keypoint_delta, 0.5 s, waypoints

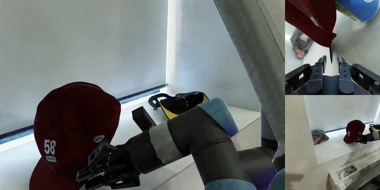R -105 349 637, -87 49 9, 48 79 37, 24. Camera 411, 0 27 96, 100 0 0

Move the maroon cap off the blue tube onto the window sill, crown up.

R494502502504506505496493499
